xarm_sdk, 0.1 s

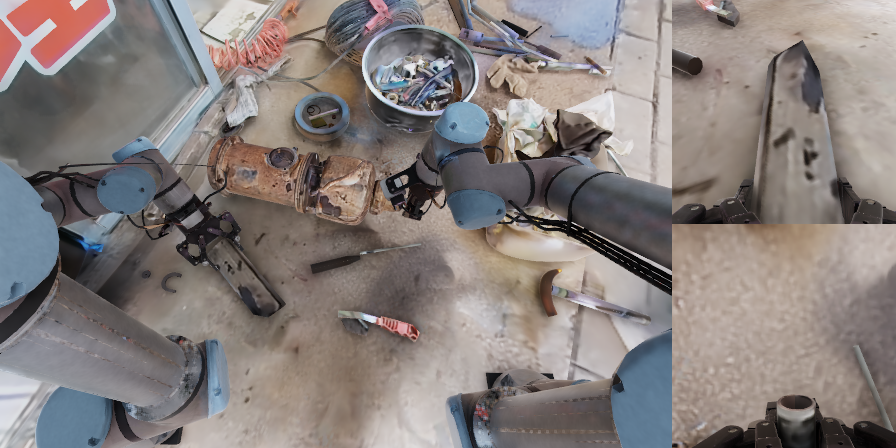R 433 -170 59, 2 9 -100, -97 23 0, 27. L 317 275 13, -46 -43 -78, -69 72 0, 69. Camera 71 -3 757, 41 1 -91, 1 -100 -1
right.set_servo_cartesian([432.5, -170.0, 58.9, 179.8, 5.5, -103.3])
right.set_gripper_position(259)
left.set_servo_cartesian([316.5, 274.5, 12.6, 179.8, -39.1, -136.2])
left.set_gripper_position(672)

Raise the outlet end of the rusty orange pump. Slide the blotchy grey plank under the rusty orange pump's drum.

right.set_servo_cartesian([432.5, -170.1, 59.9, 179.7, 6.0, -103.3])
right.set_gripper_position(0)
left.set_servo_cartesian([316.5, 273.7, 15.5, 179.8, -39.0, -136.2])
left.set_gripper_position(282)
